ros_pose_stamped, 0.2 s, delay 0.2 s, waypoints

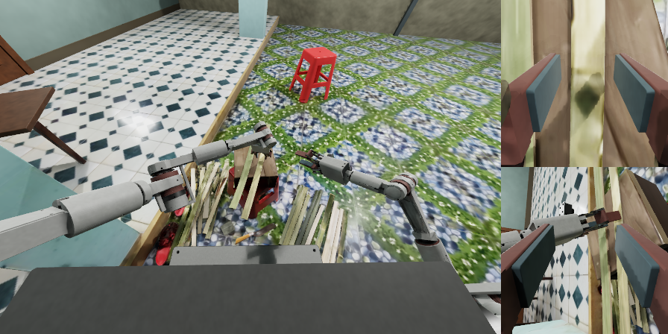R 567 -219 576, 74 54 -42, -13 -49 -86, 45. L 725 -81 406, 37 -10 -92, -24 -97 1, 40. Base. Camera 117 0 1093, 61 -2 -79, -2 -100 2
right_pose: {position: {x: 0.5670, y: -0.2194, z: 0.5765}, orientation: {x: -0.802, y: 0.255, z: -0.320, w: 0.435}}
right_gripper: {position: 0.0453}
left_pose: {position: {x: 0.7246, y: -0.0808, z: 0.4056}, orientation: {x: 0.974, y: -0.115, z: 0.194, w: 0.029}}
left_gripper: {position: 0.0402}
base: {forward: 0.0000, left: 0.0000, turn_left: 0.000}

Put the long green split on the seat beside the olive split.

right_pose: {position: {x: 0.5674, y: -0.2198, z: 0.5764}, orientation: {x: -0.802, y: 0.255, z: -0.321, w: 0.434}}
right_gripper: {position: 0.0459}
left_pose: {position: {x: 0.7054, y: -0.0305, z: 0.4656}, orientation: {x: 0.973, y: -0.114, z: 0.196, w: 0.029}}
left_gripper: {position: 0.0415}
base: {forward: 0.0000, left: 0.0000, turn_left: -0.001}
